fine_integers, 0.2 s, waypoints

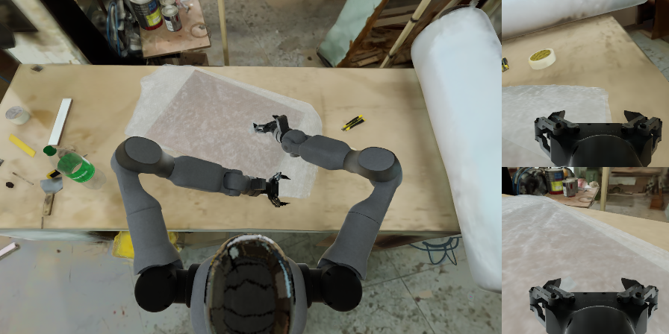R 729 -62 41, 75 37 -55, 45 -89 0, 102. L 363 -178 31, 9 -81 -57, -97 5 -22, 102. Camera 18 4 1076, 40 -1 -92, 1 -100 1
72864,-6211,4118,-25202,-5902,-13528,10180,36338,-17850,3103,15504,-18385,10390,10180

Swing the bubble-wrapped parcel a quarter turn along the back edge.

72869,-6217,3131,-25263,-6142,-13301,10180,38666,-18397,3394,15872,-18197,10808,10151
